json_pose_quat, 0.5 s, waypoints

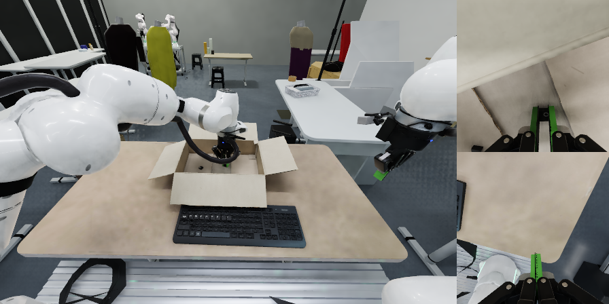R 314 -474 214, 0 0 -100, 34 -94 0, 0. L 574 -18 21, 0 0 -100, -33 -94 0, 14. Camera -53 -23 574, 79 -1 -61, 0 -100 2
{"right": {"position": [0.314, -0.474, 0.214], "rotation": [0.000, -0.985, -0.175, -0.001], "gripper": 0.000}, "left": {"position": [0.574, -0.018, 0.021], "rotation": [0.002, -0.986, 0.167, 0.000], "gripper": 0.014}}

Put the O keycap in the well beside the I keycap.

{"right": {"position": [0.314, -0.474, 0.213], "rotation": [0.001, -0.985, -0.175, -0.002]}, "left": {"position": [0.563, -0.019, 0.084], "rotation": [0.001, -0.986, 0.166, 0.002], "gripper": 0.000}}
